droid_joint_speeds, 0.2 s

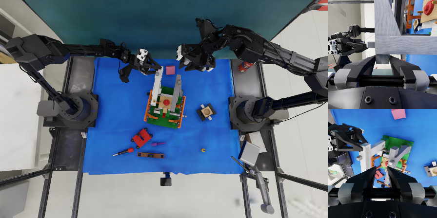R joints -24 -6 5 12 66 67, 135 -73 284, 1 43 -90, -6 -90 -43, 25. L joints 44 18 29 77 -77 48, 160 30 215, -42 -91 1, 1 -1 -100, 30. Camera -147 15 801, 21 -2 -98, 2 -100 2

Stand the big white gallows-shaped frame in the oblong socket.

[0.00, 0.00, 0.00, 0.00, 0.00, 0.00, 0.61, 0.00, 0.03, 0.01, -0.01, -0.01, 0.04, 1.00]
